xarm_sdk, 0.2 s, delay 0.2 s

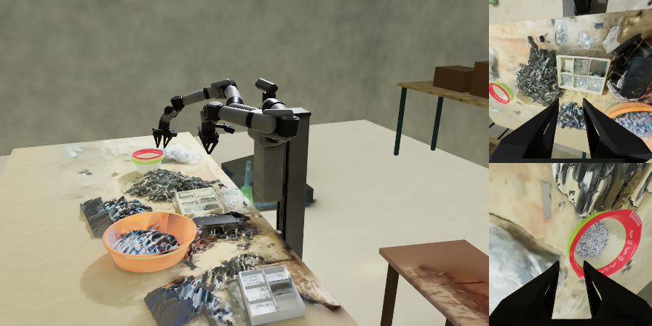R 459 -458 126, 22 9 -97, 91 35 24, 39. L 340 88 265, -1 -23 -97, -1 97 -23, 39. Base. Camera 758 1769 834, -31 -89 -34, -94 33 0
right.set_servo_cartesian([459.2, -457.7, 126.4, 166.3, -0.2, 111.0])
right.set_gripper_position(372)
left.set_servo_cartesian([339.5, 87.9, 264.7, -166.5, -0.5, -179.5])
left.set_gripper_position(370)
base.move(0.0, 0.0, 0.0)

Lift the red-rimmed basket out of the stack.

right.set_servo_cartesian([460.6, -456.8, 118.5, 166.4, -0.2, 111.0])
right.set_gripper_position(379)
left.set_servo_cartesian([339.4, 87.8, 264.7, -166.5, -0.5, -179.6])
left.set_gripper_position(374)
base.move(-0.3, 0.0, 0.0)
